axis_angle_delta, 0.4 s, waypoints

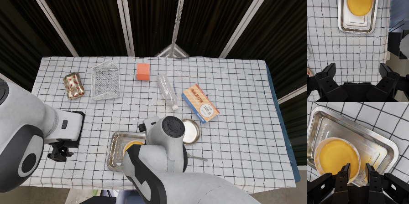R 324 -6 80, -9 23 -97, 36 -90 -25, 30. L 324 240 291, -4 1 -100, -100 1 4, 85. Camera 246 -22 855, 37 0 -93, 3 -100 1

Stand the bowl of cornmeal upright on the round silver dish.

right position: 0.3 0.2 -0.9; rotation: -0.97 0.15 0.20 0.6; gripper: 3.0
